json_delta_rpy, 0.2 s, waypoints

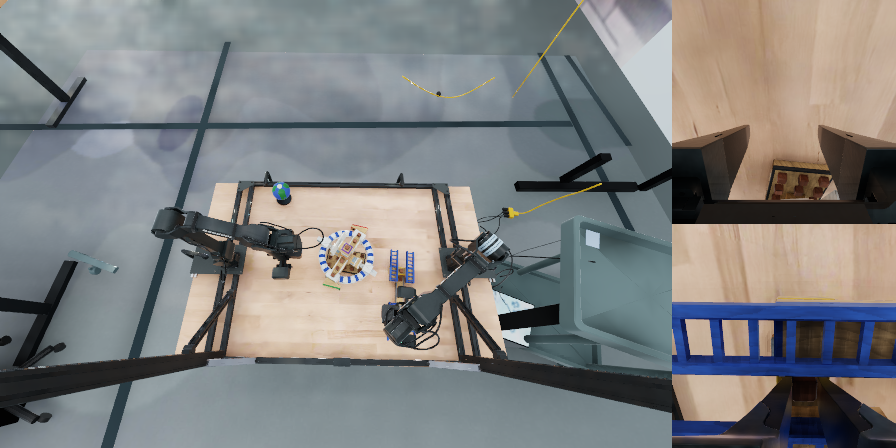R -216 -206 90, 0 0 -100, 99 -11 0, 13. L -4 204 75, 0 -26 -97, 100 -2 1, 55. Camera -290 22 1046, 41 1 -91, 2 -100 0

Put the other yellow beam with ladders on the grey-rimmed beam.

{"right": {"position": {"x": -3.9, "y": -1.9, "z": -7.0}, "rotation": {"roll": 0.0, "pitch": 0.0, "yaw": 0.1}, "grip": 0.00}, "left": {"position": {"x": -0.2, "y": 0.0, "z": 0.2}, "rotation": {"roll": -0.1, "pitch": 0.0, "yaw": 0.1}}}
